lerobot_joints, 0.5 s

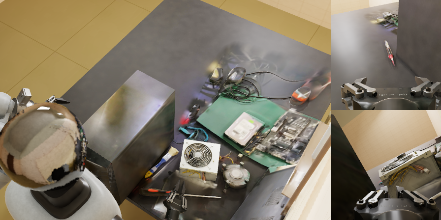R joints -88 65 -2 95 38 24 -6, 407 -46 58, 89 45 -3, 38 -80 -47, 17. L joints 110 -67 -90 -115 -14 28 69, 310 449 178, 75 -34 -56, -41 -91 -1, 102. Camera -145 -450 1473, 44 39 -81, 66 -75 0
{"right_j1.pos": -88.4, "right_j2.pos": 65.5, "right_j3.pos": -1.5, "right_j4.pos": 95.3, "right_j5.pos": 38.5, "right_j6.pos": 23.7, "right_j7.pos": -6.2, "right_grip.pos": 17, "left_j1.pos": 109.8, "left_j2.pos": -67.1, "left_j3.pos": -89.7, "left_j4.pos": -114.6, "left_j5.pos": -13.8, "left_j6.pos": 28.0, "left_j7.pos": 68.6, "left_grip.pos": 100}

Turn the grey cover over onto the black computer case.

{"right_j1.pos": -86.4, "right_j2.pos": 64.5, "right_j3.pos": -3.3, "right_j4.pos": 95.3, "right_j5.pos": 17.1, "right_j6.pos": 22.4, "right_j7.pos": 2.1, "right_grip.pos": 16, "left_j1.pos": 109.8, "left_j2.pos": -67.1, "left_j3.pos": -89.7, "left_j4.pos": -114.6, "left_j5.pos": -13.8, "left_j6.pos": 28.0, "left_j7.pos": 68.6, "left_grip.pos": 100}
